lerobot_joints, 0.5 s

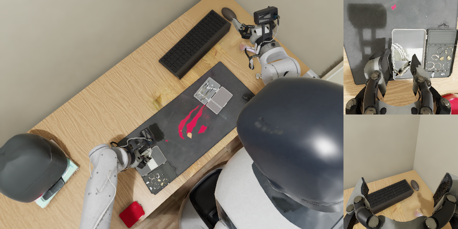R joints -88 -83 103 -138 -91 13 45, 450 -391 351, 93 -37 -4, -37 -93 0, 121. L joints 18 -35 0 -93 42 -54 -26, 356 180 59, -13 -49 -86, -99 12 8, 34. Camera 158 216 1197, 22 -19 -96, -66 -76 0
{"right_j1.pos": -88.1, "right_j2.pos": -83.0, "right_j3.pos": 102.9, "right_j4.pos": -138.3, "right_j5.pos": -90.8, "right_j6.pos": 12.6, "right_j7.pos": 45.1, "right_grip.pos": 100, "left_j1.pos": 17.7, "left_j2.pos": -34.5, "left_j3.pos": 0.2, "left_j4.pos": -92.8, "left_j5.pos": 41.7, "left_j6.pos": -53.5, "left_j7.pos": -26.1, "left_grip.pos": 28}

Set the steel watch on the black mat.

{"right_j1.pos": -88.1, "right_j2.pos": -83.0, "right_j3.pos": 102.9, "right_j4.pos": -138.3, "right_j5.pos": -90.8, "right_j6.pos": 12.6, "right_j7.pos": 45.1, "right_grip.pos": 100, "left_j1.pos": 12.5, "left_j2.pos": -46.1, "left_j3.pos": 4.7, "left_j4.pos": -80.1, "left_j5.pos": 38.2, "left_j6.pos": -52.6, "left_j7.pos": -25.3, "left_grip.pos": 15}
